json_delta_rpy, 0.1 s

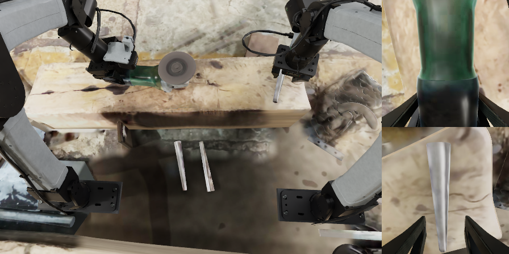R 352 -235 183, 3 -3 -100, -27 -96 2, 49. L 349 230 183, -7 -40 -91, -99 14 1, 58. Camera 14 9 787, 28 3 -96, 4 -100 -2

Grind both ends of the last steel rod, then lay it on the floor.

{"right": {"position": {"x": 0.3, "y": 0.2, "z": -4.3}, "grip": 0.51}, "left": {"grip": 0.17}}
